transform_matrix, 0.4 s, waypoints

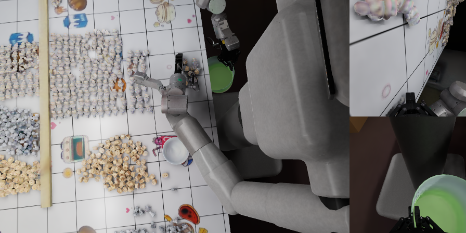R -3 -242 -58, -27 74 -61, 96 20 -18, 3. L 208 -282 18, -17 -84 -51, -2 -51 86, 0. Camera 274 110 898, -2 -18 -98, -99 12 0
right matrix: 0.016 0.964 -0.266 -0.003 0.640 0.195 0.743 -0.242 0.768 -0.182 -0.614 -0.058; gripper: 0.003
left matrix: 0.985 -0.015 -0.174 0.208 -0.157 -0.512 -0.844 -0.282 -0.076 0.859 -0.507 0.018; gripper: 0.000

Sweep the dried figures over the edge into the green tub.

right matrix: 0.015 0.963 -0.270 -0.005 0.639 0.198 0.743 -0.241 0.769 -0.184 -0.612 -0.058; gripper: 0.000
left matrix: 0.969 -0.053 -0.241 0.147 -0.234 -0.515 -0.825 -0.285 -0.080 0.856 -0.511 0.018
